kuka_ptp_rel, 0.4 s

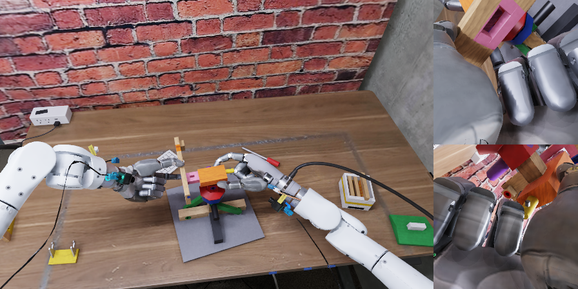R joints -54 -41 -28 -99 9 26 6, 488 -9 209, -4 97 -26, -100 -5 -2, 40, tips -61 -140 232, -58 -192 232, -26 -147 133, -5 -150 127, 11 -158 120. L joints 13 60 42 -98 -109 67 16, 510 89 220, -17 -98 -1, 2 1 -100, 42, tips -77 142 218, -76 196 218, -34 149 119, -14 153 120, 4 157 115. Camera 41 66 873, 64 -10 -76, -15 -99 0

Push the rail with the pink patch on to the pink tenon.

R: PTP_REL {A1 0.15, A2 0.08, A3 -0.09, A4 0.18, A5 -0.03, A6 0.09, A7 0.09}
R: GRIP(0.0)
L: PTP_REL {A1 -2.38, A2 1.32, A3 3.47, A4 -0.02, A5 -0.03, A6 -1.47, A7 -1.63}
L: GRIP(0.0)
